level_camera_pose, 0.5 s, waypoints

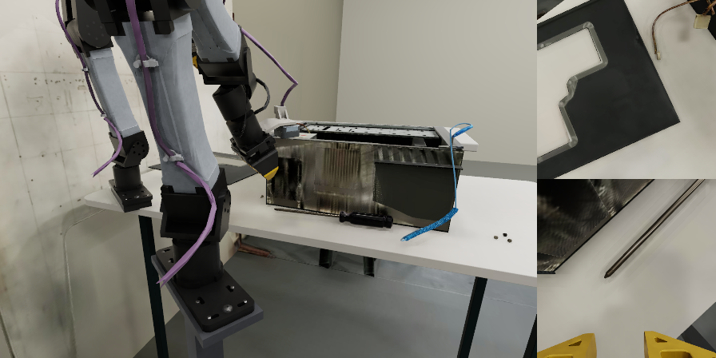R -5 180 623, 37 89 27, 45 7 -89, 19. L -162 -36 947, 39 88 27, 55 1 -83, 93. Camera 289, 0 30 95, 100 0 0
R499545406537589527545507411019 L460491487539588527555501417093

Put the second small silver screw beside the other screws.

R488546418560576523529507404024
